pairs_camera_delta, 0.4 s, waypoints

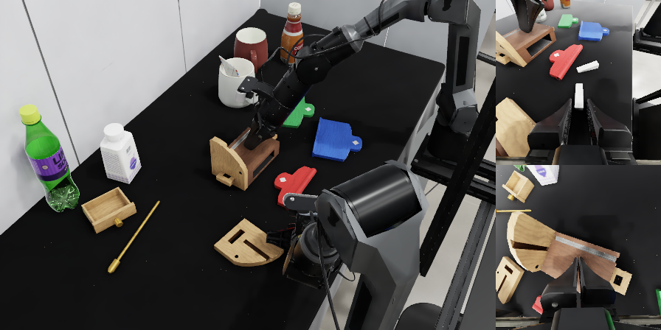R 5 -49 1071, -54 67 52, 21 -48 85, 0. L 114 129 955, 12 -9 99, 99 11 -11, 24. Camera 787, 0 -70 -72

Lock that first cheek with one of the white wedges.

R: position x=+9 y=+10 z=+11 rotation rx=+0.5 ry=+1.8 rz=-2.5 | L: position x=+0 y=-6 z=+1 rotation rx=+1.0 ry=+0.0 rz=+0.3 grip=-4
